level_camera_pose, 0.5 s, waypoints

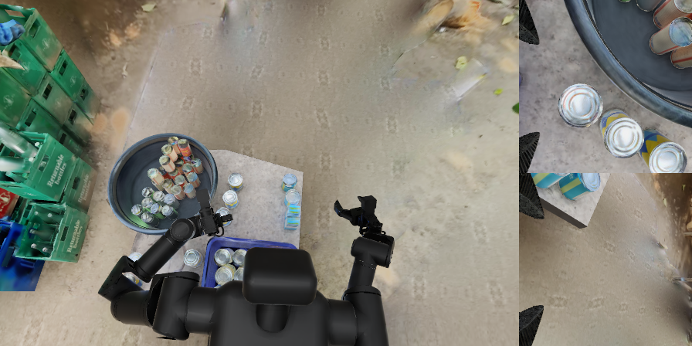R 408 1194 391, -15 60 78, 98 1 18, 95. L -173 1223 279, -3 97 22, 95 -4 30, 95. Camera 1378, 1 92 39, 100 -2 0
R602799348485560578598501518095 L457806320497597522595496530095

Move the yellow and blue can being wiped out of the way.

L461819333487596526591500543094
